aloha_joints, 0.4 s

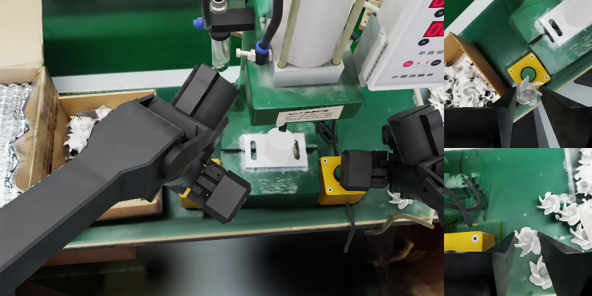R joints 28 96 48 -12 15 23, 350 -173 37, 55 -1 -84, 1 -100 1, 26. L joints -32 87 64 -50 -7 1, 288 155 116, 32 -5 -95, -51 -85 -12, 27. Camera 52 99 676, 45 1 -90, 4 -100 1
[-0.560, 1.524, 1.123, -0.868, -0.124, 0.014, 0.32, 0.491, 1.680, 0.840, -0.208, 0.266, 0.410, 0.30]

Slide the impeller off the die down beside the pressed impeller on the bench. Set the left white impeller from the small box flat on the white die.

[-0.560, 1.523, 1.123, -0.867, -0.124, 0.013, 0.19, 0.492, 1.695, 0.839, -0.203, 0.267, 0.417, 0.20]
